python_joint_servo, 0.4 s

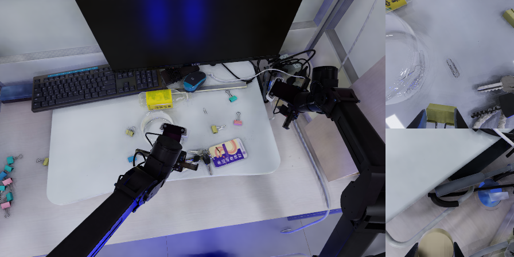R joints -11 121 100 -41 -20 -64, 517 -348 90, 47 25 -84, 78 -57 27, 29. L joints -40 104 79 -27 -11 -12, 390 27 120, 57 -24 -78, -40 -92 -1, 25. Camera 151 -3 814, 40 -5 -92, -13 -99 0
right.servo_j([-0.191, 2.120, 1.745, -0.709, -0.340, -1.122])
right.gripper.move(0.029)
left.servo_j([-0.706, 1.818, 1.387, -0.475, -0.192, -0.210])
left.gripper.move(0.025)

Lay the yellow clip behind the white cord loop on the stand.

right.servo_j([-0.097, 2.058, 1.786, -0.800, -0.303, -0.978])
right.gripper.move(0.022)
left.servo_j([-0.569, 1.643, 1.205, -0.438, -0.013, 0.006])
left.gripper.move(0.018)
